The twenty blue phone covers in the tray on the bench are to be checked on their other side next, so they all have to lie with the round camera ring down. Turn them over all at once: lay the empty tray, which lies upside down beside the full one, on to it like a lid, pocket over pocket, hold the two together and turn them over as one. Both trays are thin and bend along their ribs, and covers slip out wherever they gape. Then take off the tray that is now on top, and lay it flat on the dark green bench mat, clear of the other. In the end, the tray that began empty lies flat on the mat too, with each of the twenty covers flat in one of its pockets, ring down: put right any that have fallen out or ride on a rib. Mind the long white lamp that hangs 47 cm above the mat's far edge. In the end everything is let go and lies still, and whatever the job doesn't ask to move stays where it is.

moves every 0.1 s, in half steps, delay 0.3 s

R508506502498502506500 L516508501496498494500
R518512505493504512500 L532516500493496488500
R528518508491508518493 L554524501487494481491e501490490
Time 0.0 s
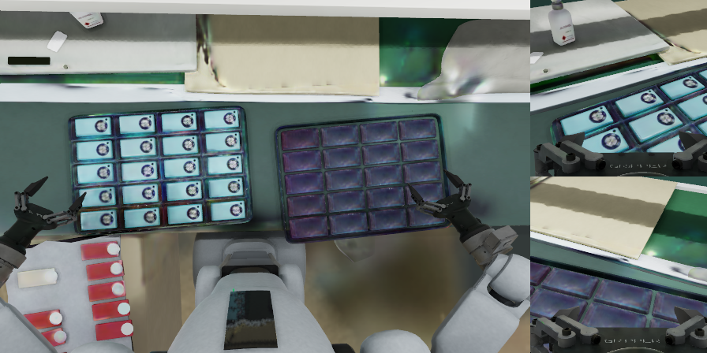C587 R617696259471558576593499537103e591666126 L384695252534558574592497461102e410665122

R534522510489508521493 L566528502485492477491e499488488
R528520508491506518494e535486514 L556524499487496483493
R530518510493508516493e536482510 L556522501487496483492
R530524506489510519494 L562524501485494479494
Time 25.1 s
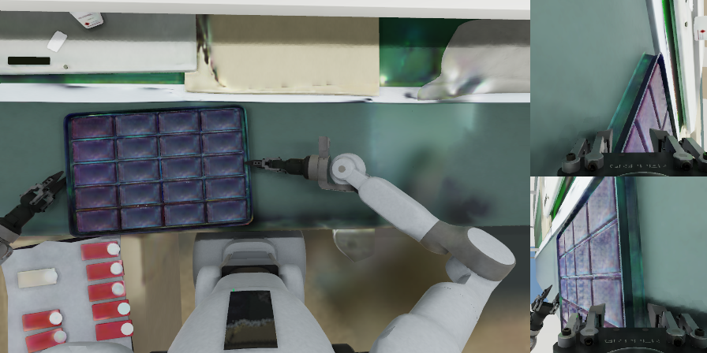C587 R496732267409540510540592495047e621655206 L360730258550540577522408534042e358620171

R504508496
R504508496
R504508496
R504508496
R496504496 L506500500
R488500495 L512500501
R478500495 L518502499
R470500494e493496524 L518504497
R468500494e492494528 L512504497
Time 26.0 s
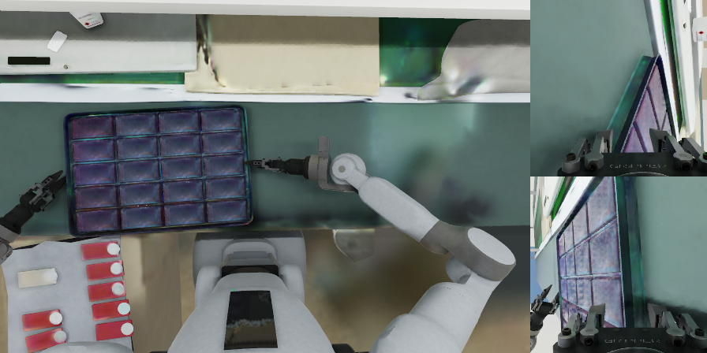C587 R496732267409541510540591495047e621655206 L360729258550540577522408533042e358620172

R472498492 L506502496
R468496490 L504502496
R464494490 L504502498
R470494490 L504502498
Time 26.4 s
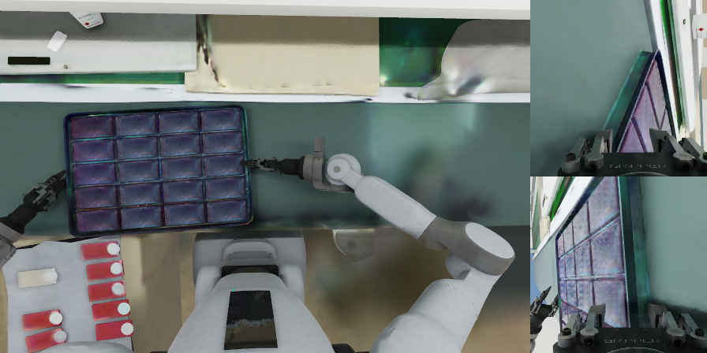C587 R492732267409541510541591495047e620654209 L362729258550540577522408533042e358619172

R474492491500498506500e493496520 L504502498
R476490493501498510500e493496520 L502502498
R476488493501498512500
R476488493501498512500
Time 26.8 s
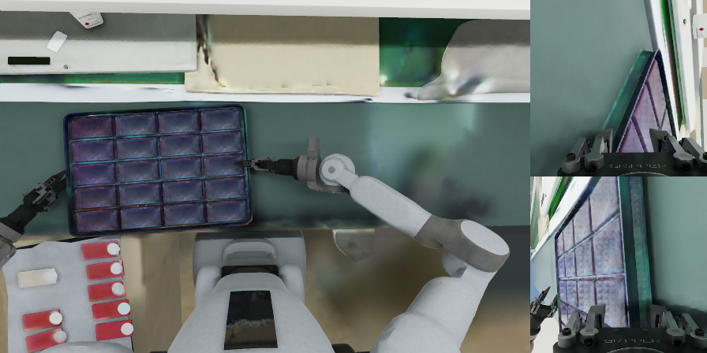C587 R489732267410541510541591495047e619655211 L362729258550540577522408533042e358619172

R478484497505498516500
R478482499509498521500 Le499496510
R478480501509498523500e483512513 Le499496510
R484484503505500514460e489504513
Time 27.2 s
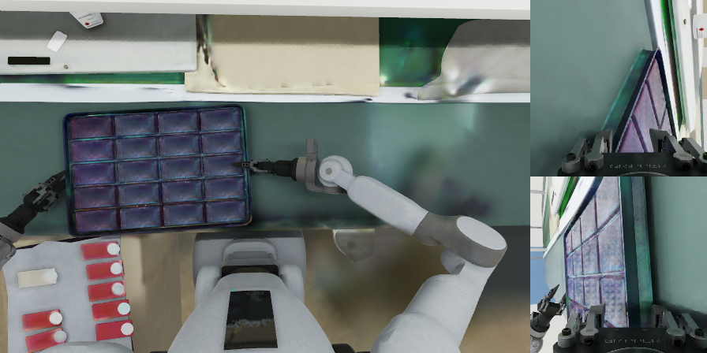C587 R487732266407536510535593497047e618656213 L362729258550540577522408533042e358619172

R484488503504498506460
R486482501502498504464
R488486503502500502475
R488488503500500502475
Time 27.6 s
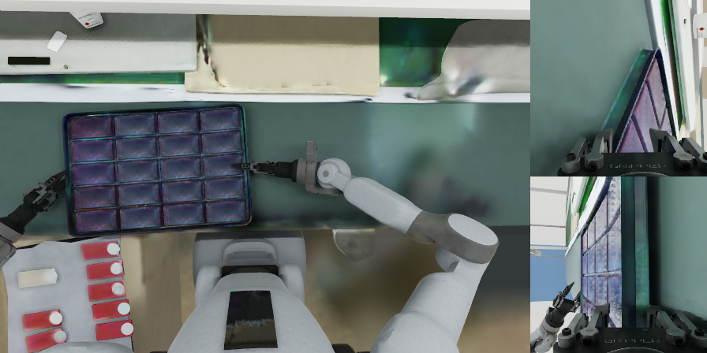C587 R485731266404526511527596501032e616657214 L362729258550540577522408533042e357619173

R490488503500500504475
R490490503
R488490503
R488490503
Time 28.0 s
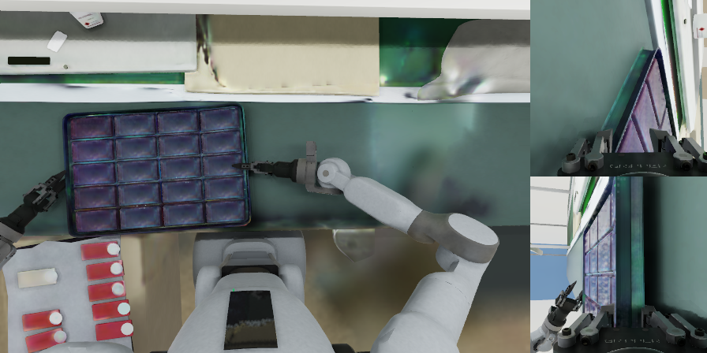C587 R485730266404526510526596501026e616657214 L362730258550540577522408533042e357619173

R490488503
R490488503
R488488503
R488488503
R490488503
R490488503
R488490503
R488488503
R490488503
R490488503
R510490505 L508498500500506500500
R530490504 L516494499500514500500
R556492505 L532492500500520498500
R570494506 L538488504502520500500
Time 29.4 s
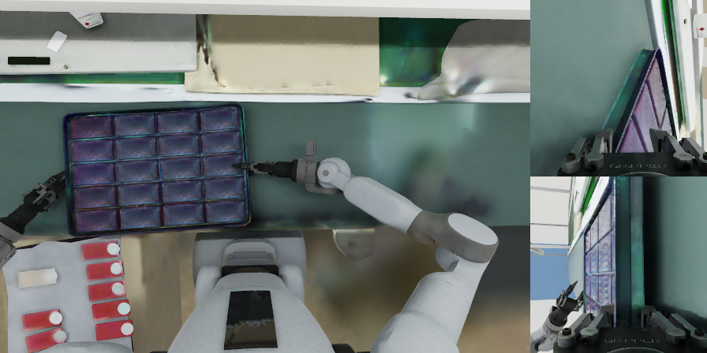C587 R485730266404525510525597501026e616657214 L362730258550540576523409533042e357619173

R570496510 L532486510504516502500
R570496510 L542486508502518500505
R574496510 L552488509502522500505
R572498510 L549486511504520500500
